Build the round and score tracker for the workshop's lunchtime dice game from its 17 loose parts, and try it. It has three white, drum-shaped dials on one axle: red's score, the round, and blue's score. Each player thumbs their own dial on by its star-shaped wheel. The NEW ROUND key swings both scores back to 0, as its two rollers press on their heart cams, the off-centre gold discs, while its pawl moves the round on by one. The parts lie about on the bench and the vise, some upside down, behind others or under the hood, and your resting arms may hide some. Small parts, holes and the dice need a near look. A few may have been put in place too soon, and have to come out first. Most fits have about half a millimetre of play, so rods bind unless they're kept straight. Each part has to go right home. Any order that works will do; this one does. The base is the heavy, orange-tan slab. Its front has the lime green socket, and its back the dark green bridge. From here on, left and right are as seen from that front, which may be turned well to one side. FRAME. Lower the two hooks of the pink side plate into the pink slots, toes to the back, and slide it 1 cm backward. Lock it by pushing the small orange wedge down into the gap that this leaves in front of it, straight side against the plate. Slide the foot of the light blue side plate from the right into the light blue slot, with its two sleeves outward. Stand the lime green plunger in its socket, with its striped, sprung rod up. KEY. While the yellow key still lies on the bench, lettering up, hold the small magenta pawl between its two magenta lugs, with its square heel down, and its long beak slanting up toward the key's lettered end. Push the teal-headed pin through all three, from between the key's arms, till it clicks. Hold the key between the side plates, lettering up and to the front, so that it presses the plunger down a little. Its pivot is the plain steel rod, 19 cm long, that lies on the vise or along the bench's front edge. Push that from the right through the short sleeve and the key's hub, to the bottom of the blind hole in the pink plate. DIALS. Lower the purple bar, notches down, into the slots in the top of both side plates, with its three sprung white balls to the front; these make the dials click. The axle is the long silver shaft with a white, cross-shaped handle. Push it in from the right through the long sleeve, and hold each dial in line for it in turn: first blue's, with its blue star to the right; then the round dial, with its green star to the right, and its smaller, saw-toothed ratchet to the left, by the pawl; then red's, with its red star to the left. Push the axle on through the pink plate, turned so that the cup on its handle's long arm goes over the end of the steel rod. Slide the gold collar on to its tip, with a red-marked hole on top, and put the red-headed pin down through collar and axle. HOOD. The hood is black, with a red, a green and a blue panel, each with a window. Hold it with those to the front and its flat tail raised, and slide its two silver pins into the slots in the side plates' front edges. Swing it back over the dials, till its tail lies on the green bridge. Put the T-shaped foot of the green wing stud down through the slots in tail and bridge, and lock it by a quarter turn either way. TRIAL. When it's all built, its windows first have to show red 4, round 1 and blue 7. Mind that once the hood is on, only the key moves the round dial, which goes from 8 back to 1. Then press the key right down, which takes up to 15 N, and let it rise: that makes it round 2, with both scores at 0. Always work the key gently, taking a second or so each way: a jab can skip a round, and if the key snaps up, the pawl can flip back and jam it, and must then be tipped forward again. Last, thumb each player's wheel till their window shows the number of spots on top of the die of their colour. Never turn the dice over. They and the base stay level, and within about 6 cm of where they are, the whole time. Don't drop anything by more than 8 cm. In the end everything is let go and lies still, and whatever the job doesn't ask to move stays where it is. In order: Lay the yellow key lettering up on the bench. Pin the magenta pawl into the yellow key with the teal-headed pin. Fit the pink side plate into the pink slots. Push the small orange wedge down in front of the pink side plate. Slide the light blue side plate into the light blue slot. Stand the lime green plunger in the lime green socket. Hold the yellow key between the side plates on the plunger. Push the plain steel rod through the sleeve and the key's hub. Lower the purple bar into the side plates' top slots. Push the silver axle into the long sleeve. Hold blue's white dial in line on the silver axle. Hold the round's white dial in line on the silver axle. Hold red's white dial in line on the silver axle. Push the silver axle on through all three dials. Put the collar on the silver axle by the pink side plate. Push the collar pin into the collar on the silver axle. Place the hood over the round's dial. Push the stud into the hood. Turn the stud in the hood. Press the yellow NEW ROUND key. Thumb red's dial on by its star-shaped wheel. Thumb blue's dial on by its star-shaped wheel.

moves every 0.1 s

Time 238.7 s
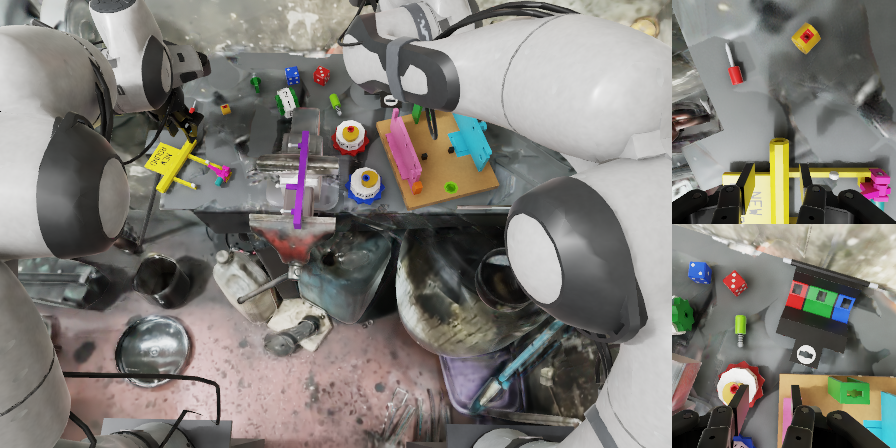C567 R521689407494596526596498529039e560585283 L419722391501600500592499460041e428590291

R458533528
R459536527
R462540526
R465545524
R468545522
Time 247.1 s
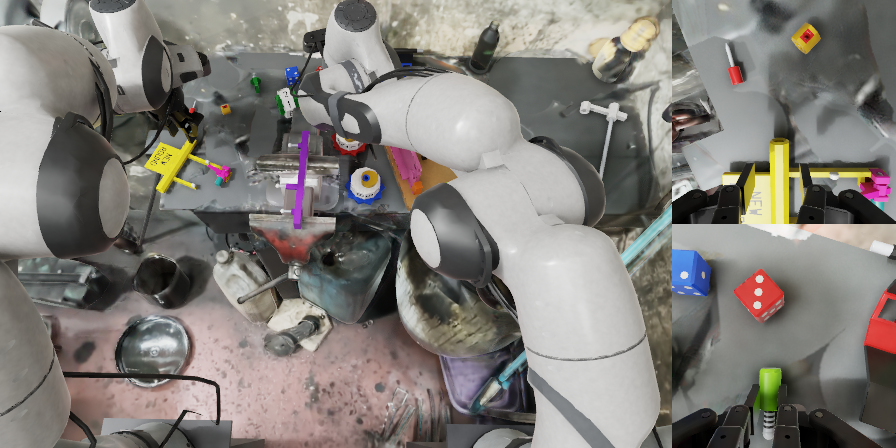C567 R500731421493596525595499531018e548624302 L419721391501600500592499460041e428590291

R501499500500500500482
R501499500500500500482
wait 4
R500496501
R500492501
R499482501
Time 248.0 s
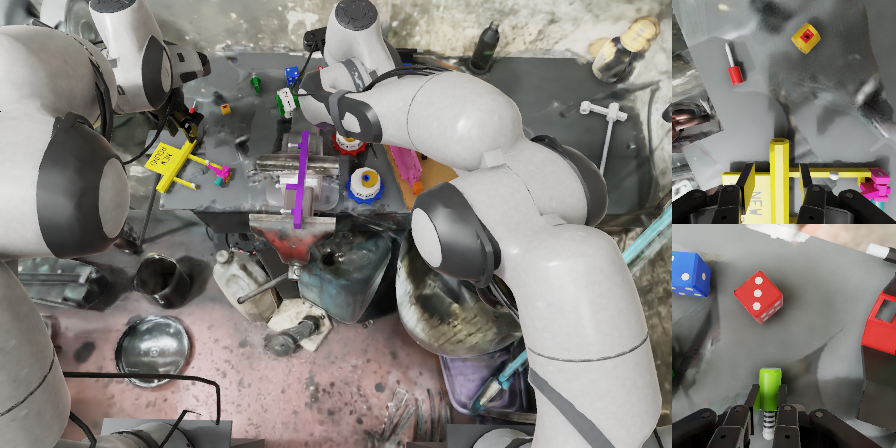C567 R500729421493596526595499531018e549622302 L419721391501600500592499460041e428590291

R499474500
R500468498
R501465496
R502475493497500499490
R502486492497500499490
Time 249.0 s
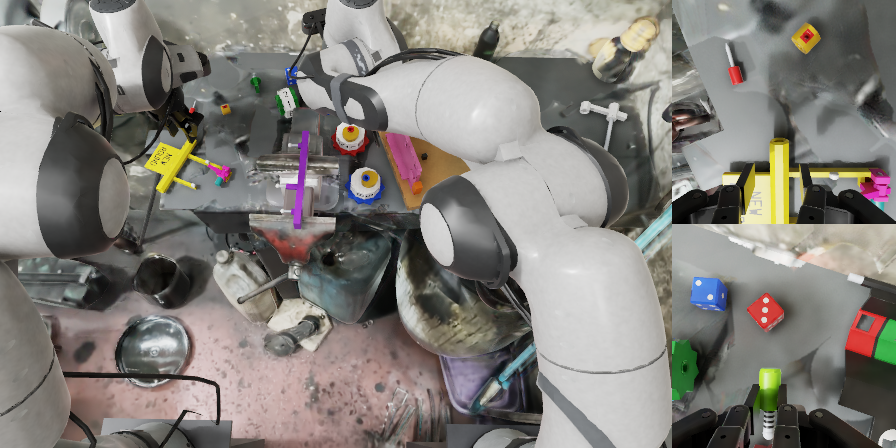C567 R500718421493596526595499531018e550616300 L419721391501600500592499460041e428590291

hold
hold
R499498502
R499498502
R499499502
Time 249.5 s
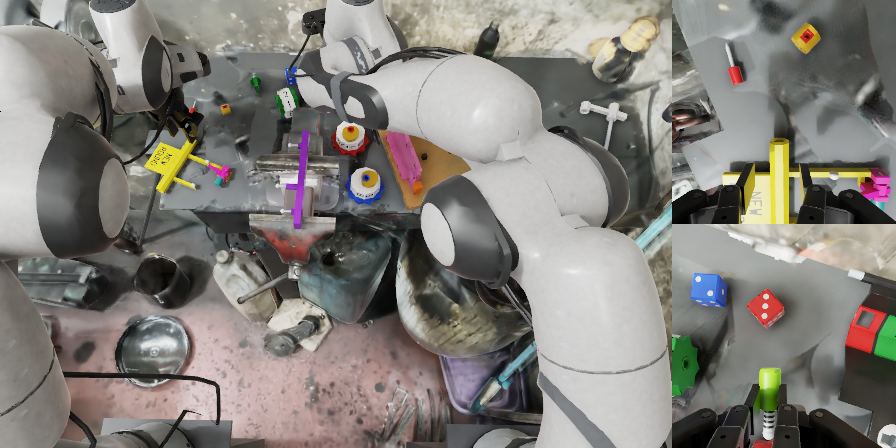C567 R500718420493597525595499531018e550616300 L419721391501600500592499460041e428590291

R499500502
hold
R499501501
R499502501
R499502501
R500502501
R500502501
R500502501
R500502501
R500502501
R500501501
R500501502
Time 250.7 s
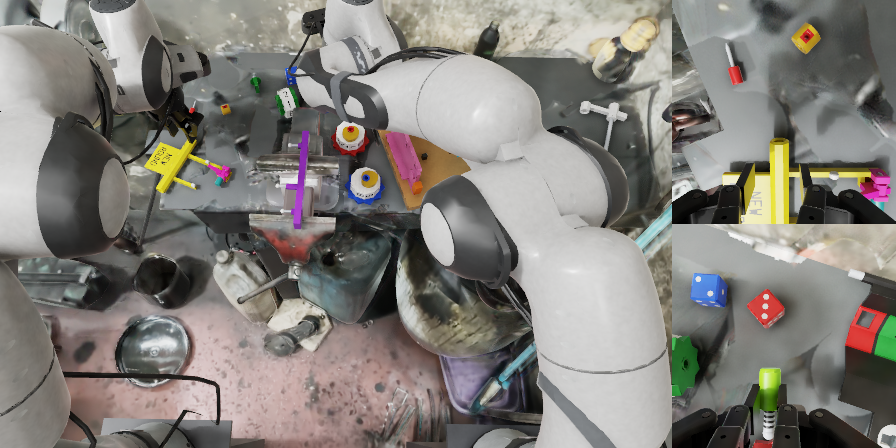C567 R500718420493597525595499531018e550616300 L419721391501600500592499460041e428590291

hold
hold
hold
hold
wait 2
R501482498499495495490
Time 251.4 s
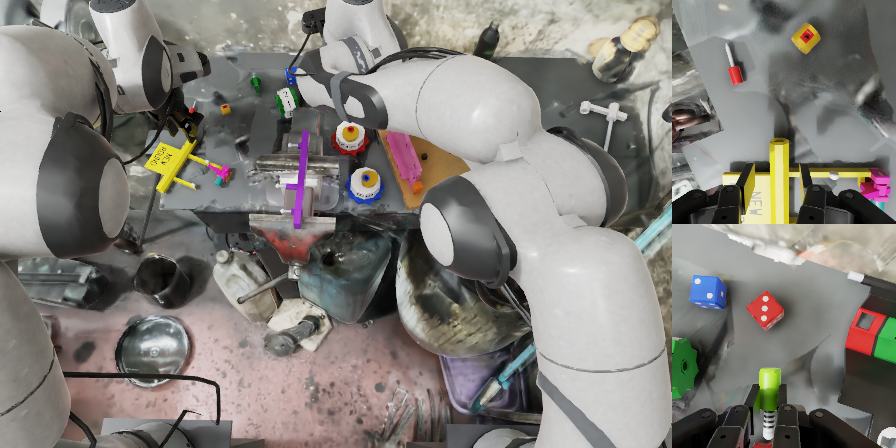C567 R501718421493597525595498531018e550616300 L419721391501600500592499460041e428590291

R502464497499491490490
R504447494498486486490
R504436490498483483490
R508433485497482482490
R512434483497481481490
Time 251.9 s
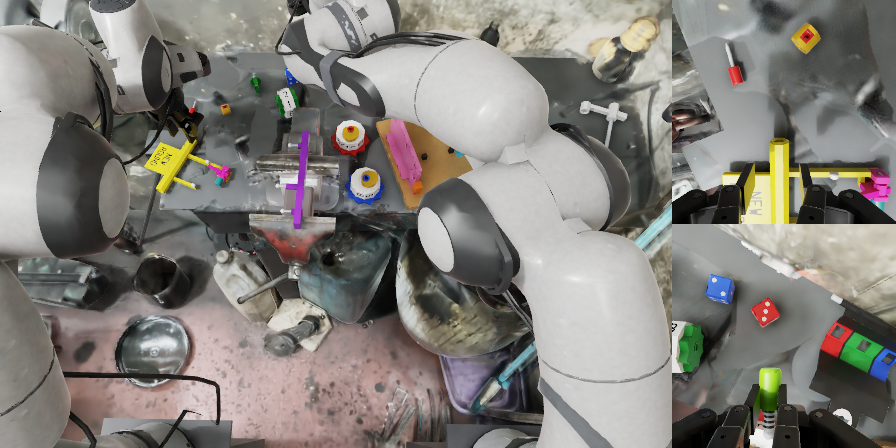C567 R502700420506597524587483546018e548612298 L419721391501600500592499460041e428590291

R517440480497480480490
R521445479497480479490
R524451476497480479490
R526455473497480479490
R528460469497480480490
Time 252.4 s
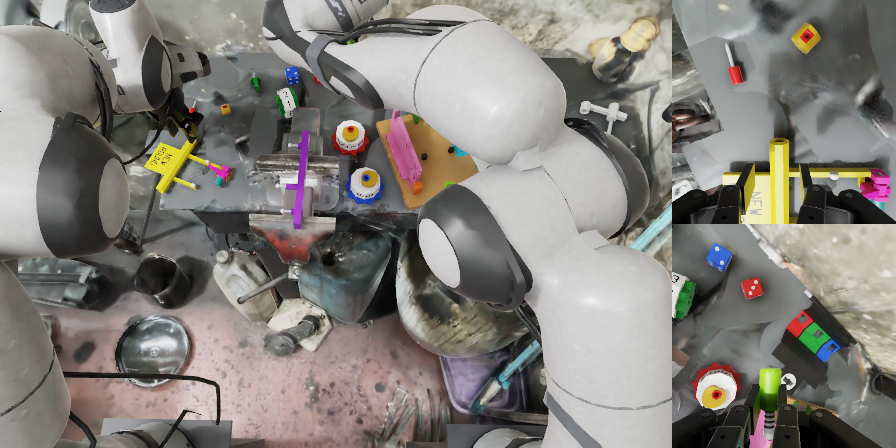C567 R508681416525593526568464564018e546603292 L419721391501600500592499460041e428590291

R531463465496480480490
R534467461495480479490
R536470458495480479490
R537475456495480479490
R538479454495480480490
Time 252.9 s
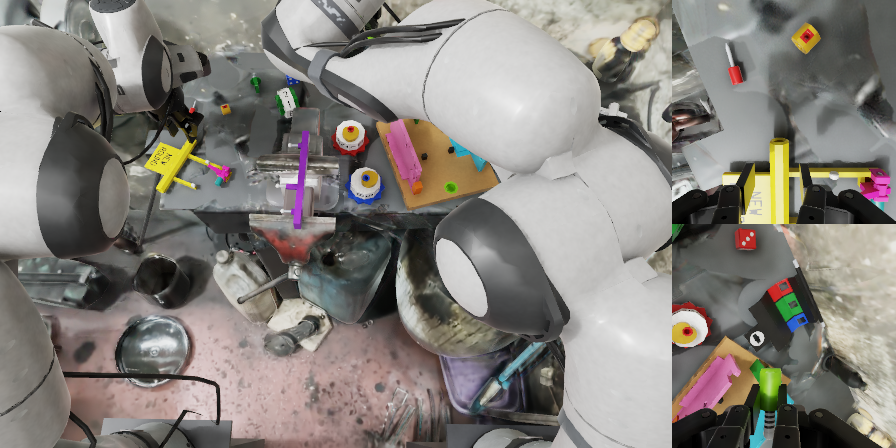C567 R519670408541586531541452577018e548591284 L419721391501600500592499460041e428590291

R540484452495480480490
R540488451495479481490
R540493452495479481490
R538497452496478482490
R538503453496478482490
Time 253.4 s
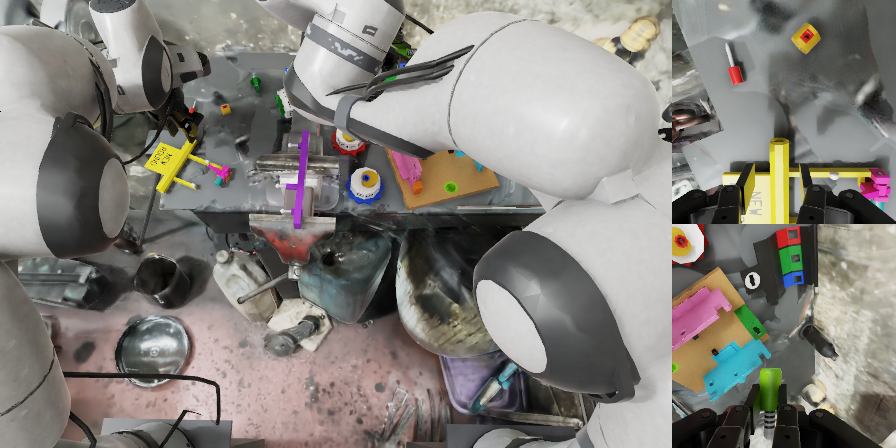C567 R532666397556573539510448585018e551580273 L419721391501600500592499460041e428590291

R537507452495478483490
R536512452495478483490
R535515453495478484490
R534520454495478484490
R533523454494479484490
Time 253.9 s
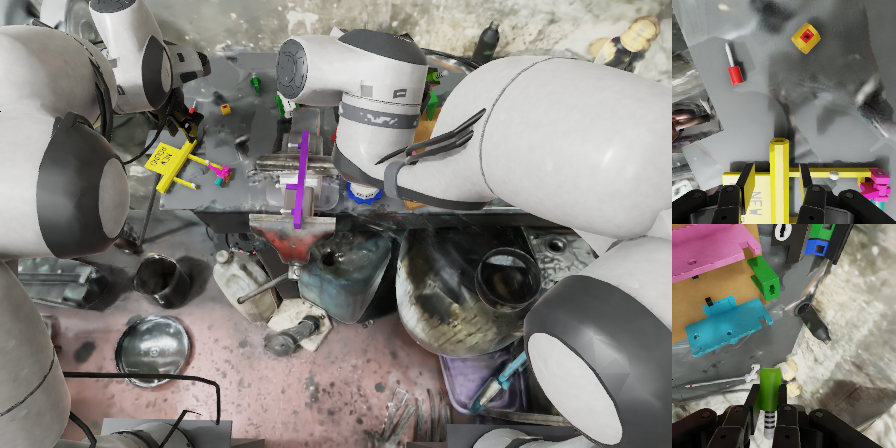C567 R544669386563559551476453585018e556573263 L419721391501600500592499460041e428590291

R532528455494479484490
R530532456494479484490
R527537458495480485490
R525540459495481486490
R517531465496486491490
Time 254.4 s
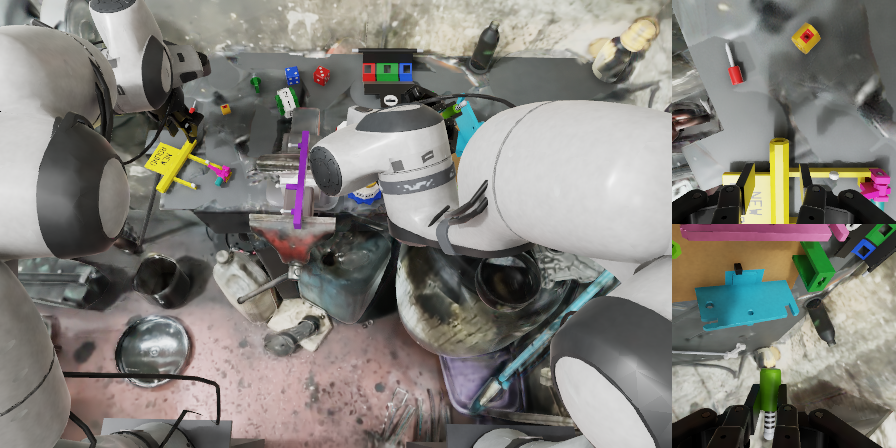C567 R555681377562546563446466577018e558570260 L419721391501600500592499460041e428590291

R515533468496487492490
R514536471496486491490
R512533474496488492490
R513541474495489491490
R512545476496488490490
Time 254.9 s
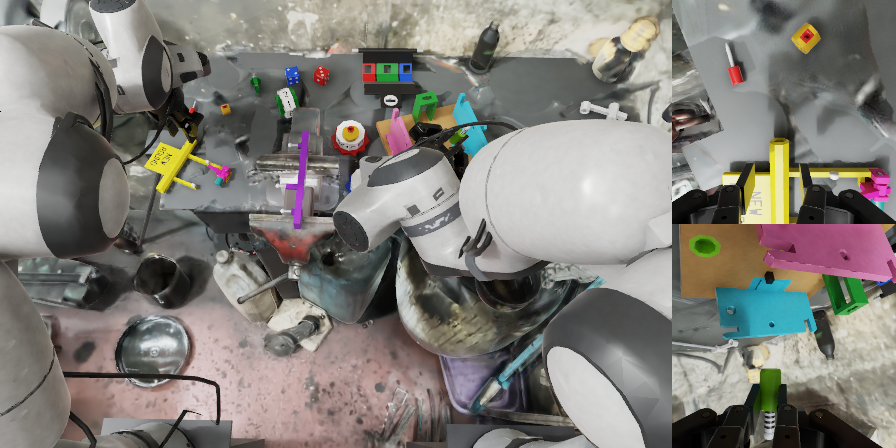C567 R559691372557539572430477568018e557572262 L419721391501600500592499460041e428590291

R511542479496490491490
R512545479497490490490
R511546481497490489490
R510540483498492490490
R509538484498493491490
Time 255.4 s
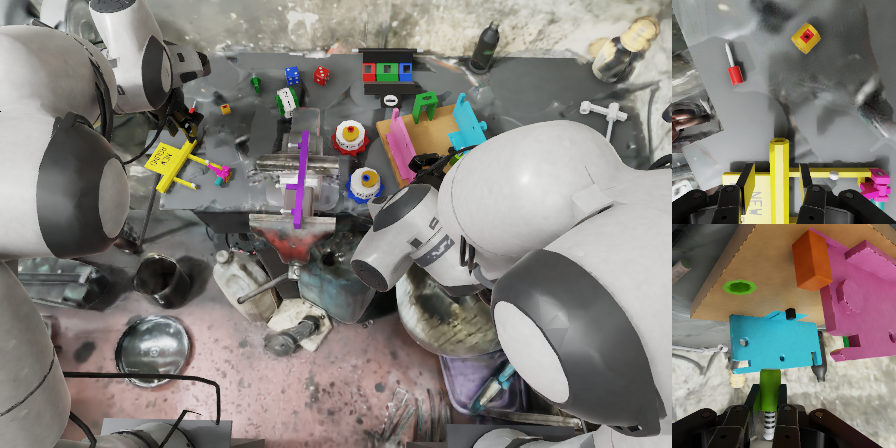C567 R561706369551533579419489557018e552577269 L419721391501600500592499460041e428590291

R508533486498494492490
R508529487498494493490
R508523488498496495490
R508519489498497496490
R507516490498498497490
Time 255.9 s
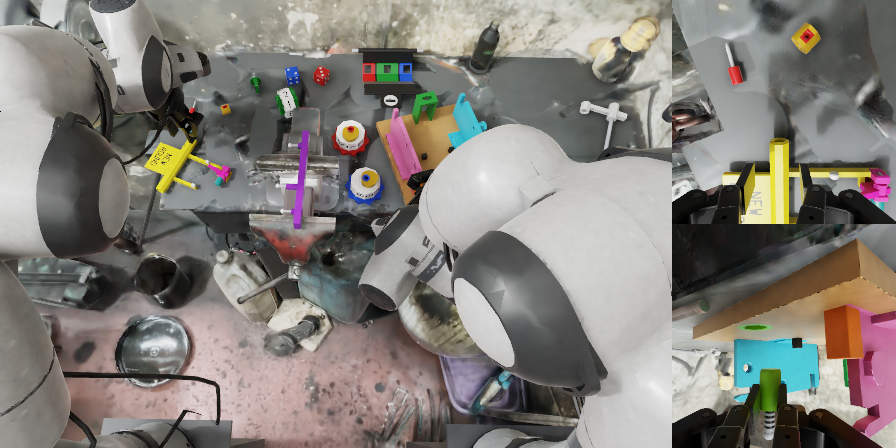C567 R562715367548530583414496551018e548583275 L419721391501600500592499460041e428590291

R506514491499498497490
R506514491499499497490
R507514491499499497490
R507514491498499497490
R508513491498499498490
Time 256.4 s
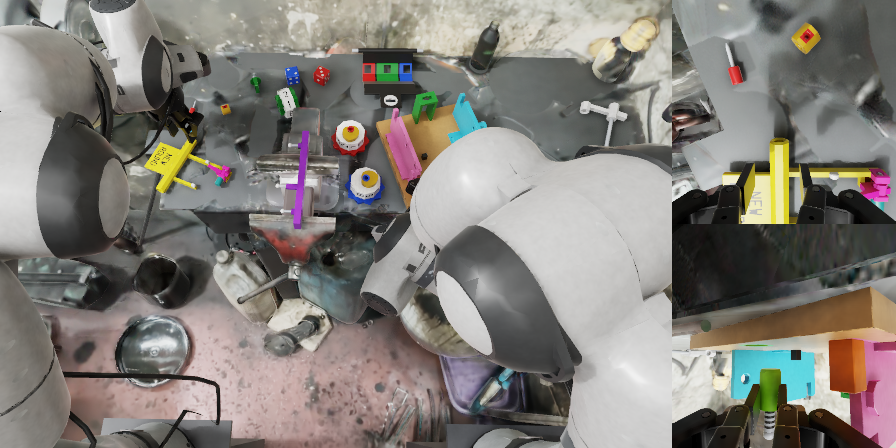C567 R562719367546528584412499548018e545586277 L419721391501600500592499460041e428590291

R508510491
R508506491
R508504491
R507502491
R507502490
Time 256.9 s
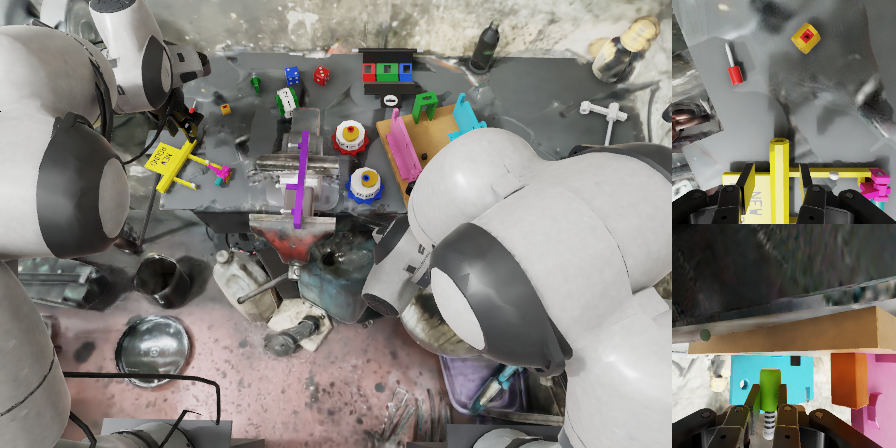C567 R562720368546528584412500548018e545587278 L419721391501600500592499460041e428590291

R508502490
R507503490
R506502491
R503502493
R502500496
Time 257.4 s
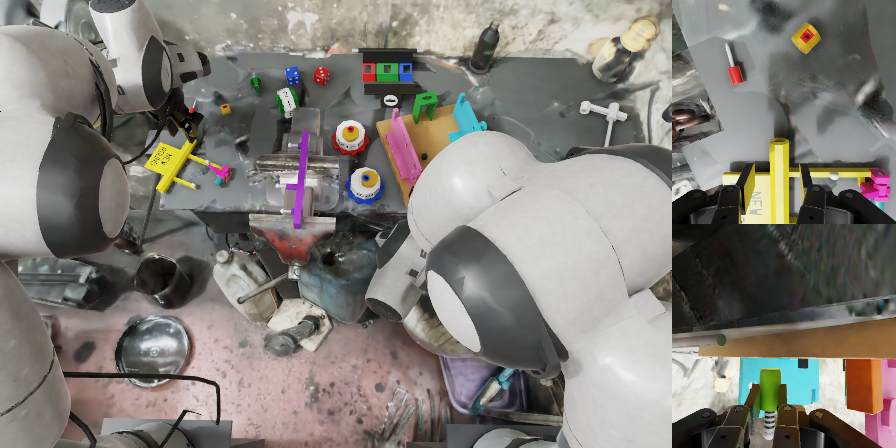C567 R564721365546528584412501548018e544587278 L419721391501600500592499460041e428590291

R500499498
hold
hold
hold
hold
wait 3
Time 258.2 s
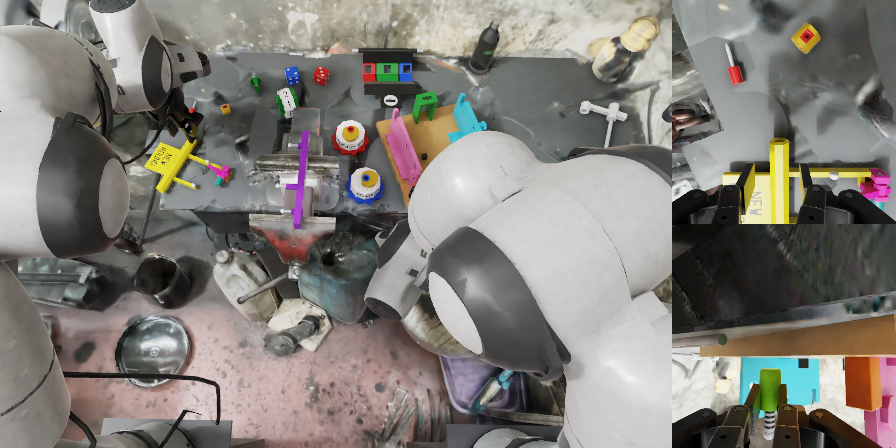C567 R563720365546529584412500548018e544587278 L419721391501600500592499460041e428590291

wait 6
R501501500
R501502500500500499490
R501504500
R501505500
R501505500
R500505501
R500504501
R500504501
R500504501
R500504501
R500503502
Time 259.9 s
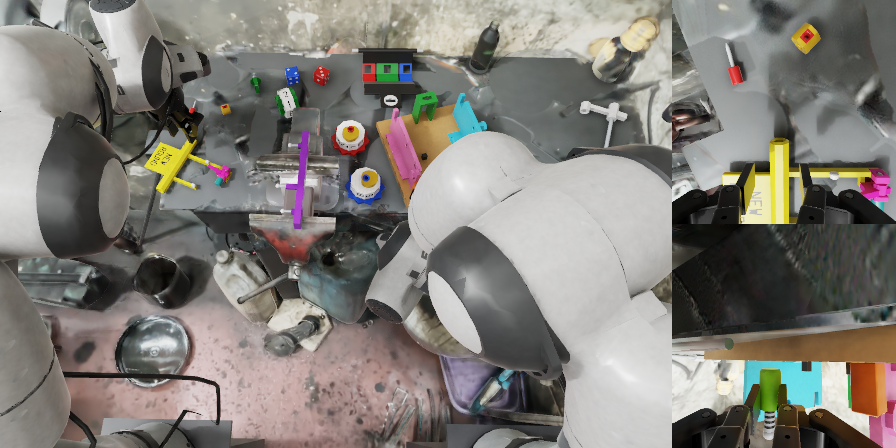C567 R564722364547530583413501548018e544587278 L419721391501600500592499460041e428590291

R499502503
R499500503
R499499503
R499499502
hold
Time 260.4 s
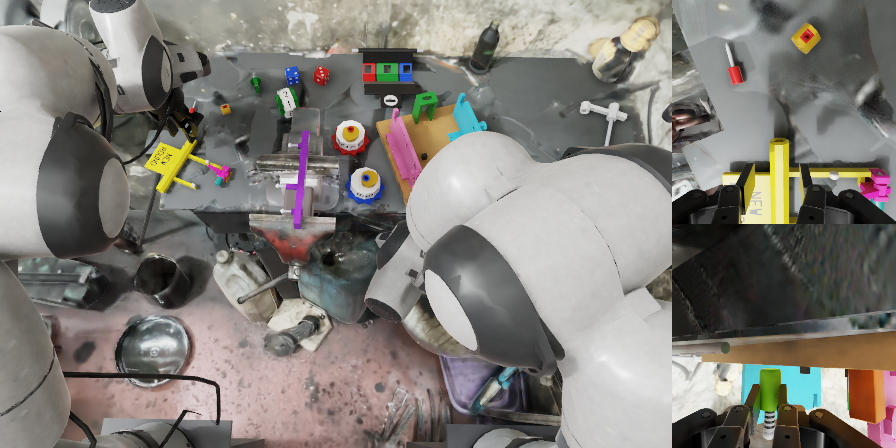C567 R564722365547529584413501548018e544588278 L419721391501600500592499460041e428590291

hold
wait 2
R500501499
R500502499
R500504499
R500504499
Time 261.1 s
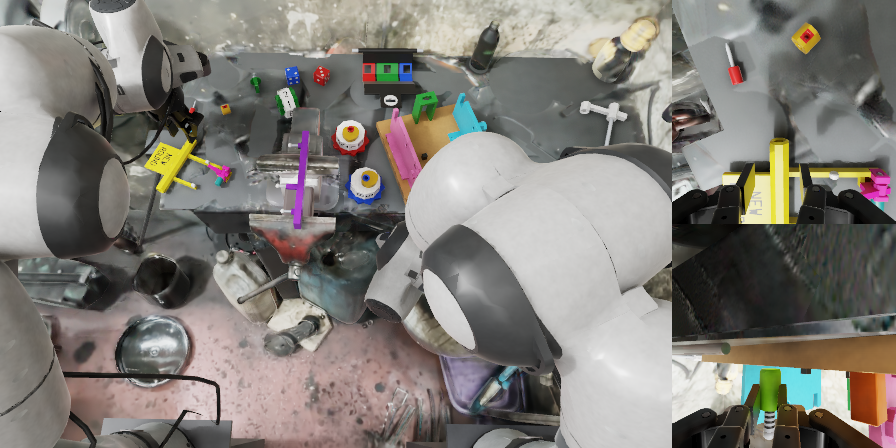C567 R564722365547529584412501548018e543588279 L419721391501600500592499460041e428590291

R499505500
R499505500
R499506500
R499507500
R499507500
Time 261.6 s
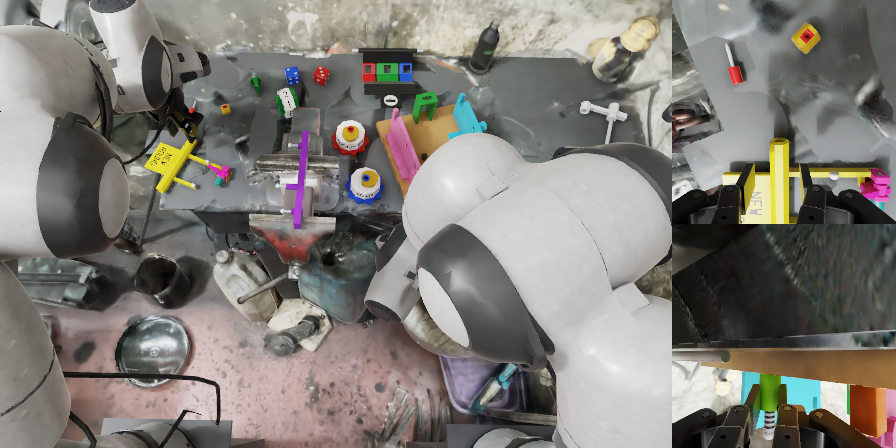C567 R564724365547529584412502548018e543590280 L419721391501600500592499460041e428590291

R500508500
R500508500
R500508500
R500506500
R500504500
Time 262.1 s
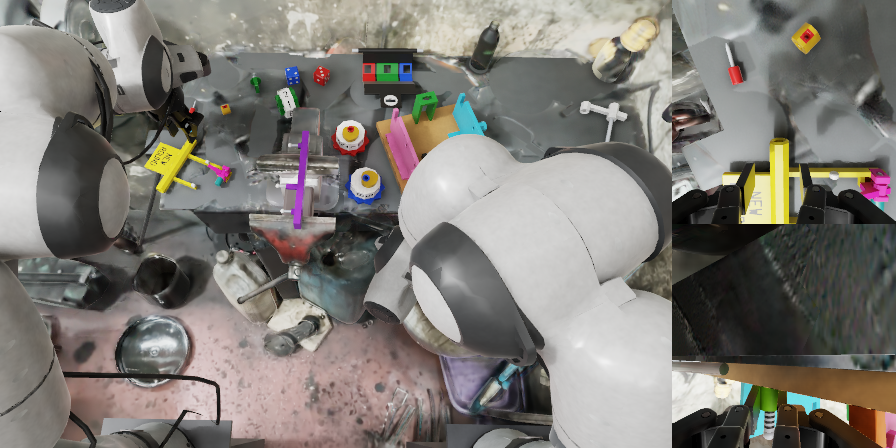C567 R564726365547529584412502548018e542591281 L419721391501600500592499460041e428590291

R500503500
R500502500
R500502500
R500502500
R500502500
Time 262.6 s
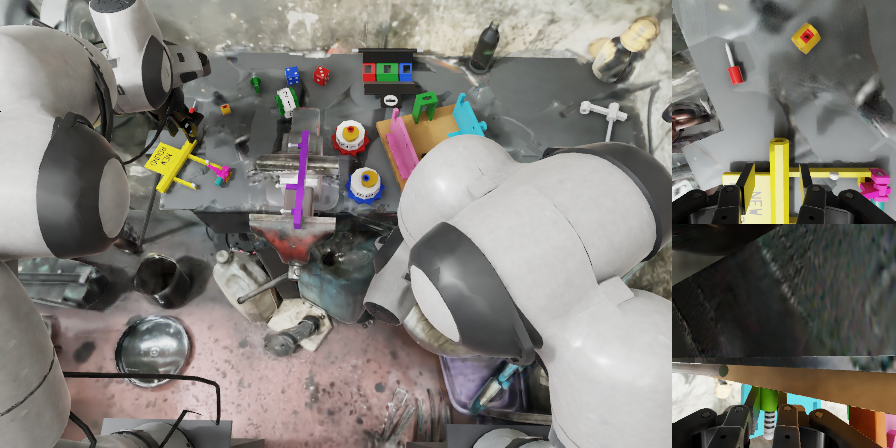C567 R564726365547528584412501548018e541591281 L419721391501600500592499460041e428590291

R500502500
R500501500
R500499499
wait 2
R500499499500500500514
R500499499500500500514
R500499499500500500514
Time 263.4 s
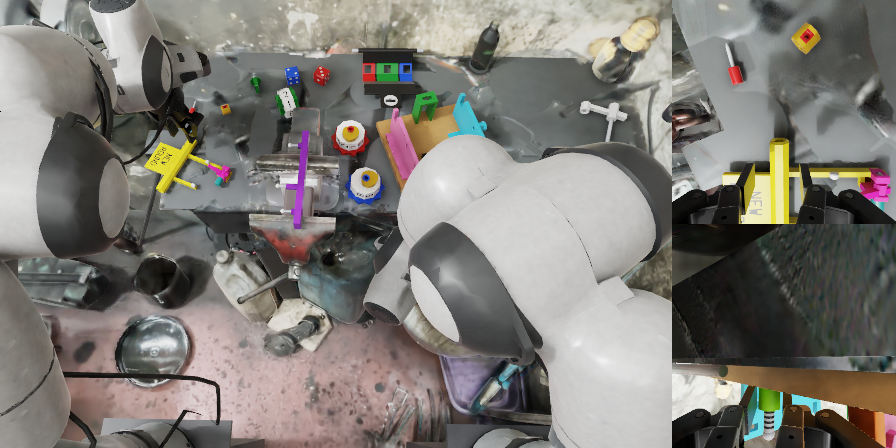C567 R564726365546528584412501548029e541592281 L419721391501600500592499460041e428590291

R500499500500500500507
hold
R502499500
R502499500
R502499500
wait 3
R499498498
R498498496
R492494487
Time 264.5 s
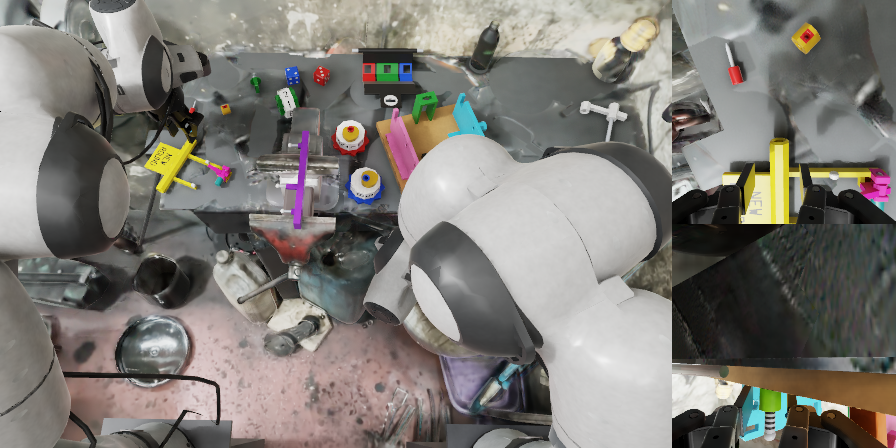C567 R564726365547529584413501549032e541591281 L419721391501600500592499460041e428590291

R488492479
R488490478
R486475475
R486460474
R490462480
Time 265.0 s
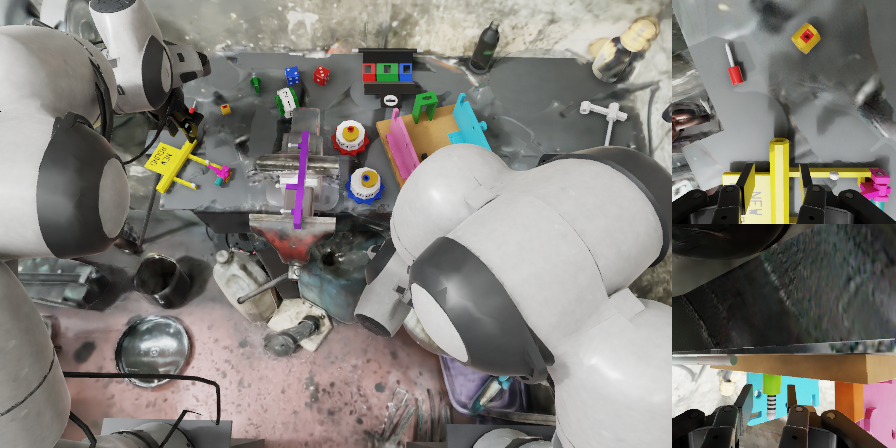C567 R560723358547529583413499549032e541589277 L419721391501600500592499460041e428590291

R493469485
R498479490
R500488493
R500492495498499497500
R499494496498499497500
